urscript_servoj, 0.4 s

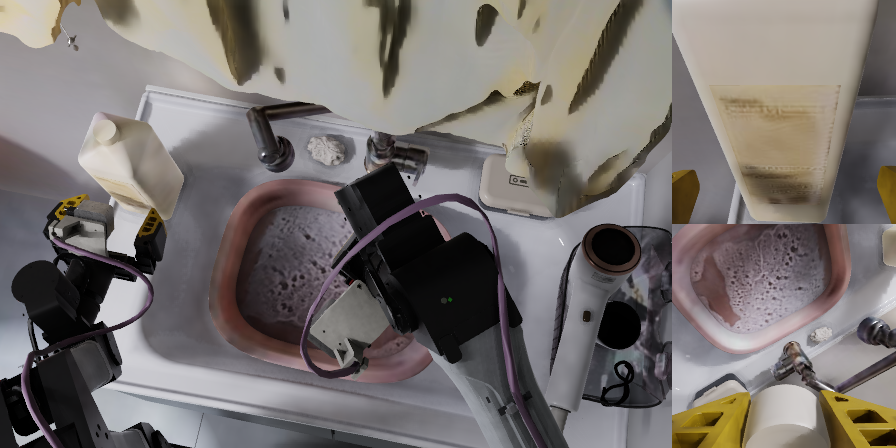R joints 41 99 121 -93 -1 -114, 259 -4 330, 25 23 -94, 38 87 32, 35. L joints 38 88 15 57 37 10, 327 358 133, 98 -1 -22, -1 -100 0, 93. Camera 58 -4 1085, 31 6 -95, 20 -98 0
servoj([0.7150, 1.7225, 2.1112, -1.6146, -0.0111, -1.9871]) # right
rq_move(161) # right
servoj([0.6615, 1.5346, 0.2582, 0.9941, 0.6541, 0.1719]) # left
rq_move(3) # left

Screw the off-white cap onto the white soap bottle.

rq_move(255) # right
servoj([0.6612, 1.5381, 0.2593, 0.9695, 0.6530, 0.1750]) # left
rq_move(0) # left
